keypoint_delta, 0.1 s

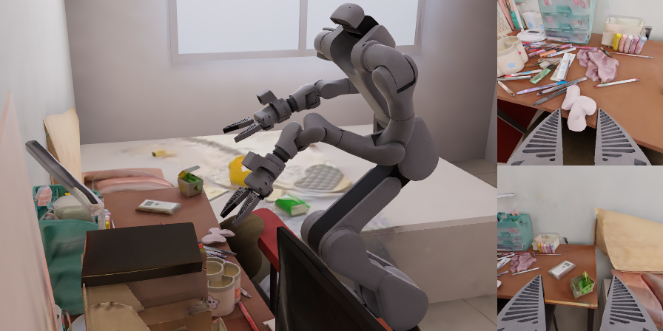R -64 623 2038, -87 36 -33, -35 2 94, 119. L -56 772 1644, -62 66 -42, -55 1 83, 61. Camera 835, 0 34 94, 100 0 0

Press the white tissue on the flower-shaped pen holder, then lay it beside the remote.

L500501501497500504502500496
